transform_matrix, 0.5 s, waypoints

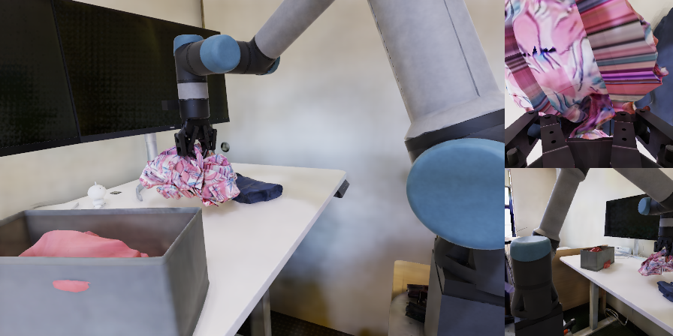R 615 -115 136, 0 0 -100, -26 -97 0, 0. Camera 144 518 284, 43 -87 -23, -90 -43 -5
matrix: 0.966 -0.260 0.002 0.615 -0.260 -0.966 0.003 -0.115 0.001 -0.003 -1.000 0.136; gripper: 0.000

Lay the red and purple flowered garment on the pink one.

matrix: 0.970 -0.241 -0.011 0.609 -0.241 -0.971 0.000 -0.094 -0.011 0.002 -1.000 0.156
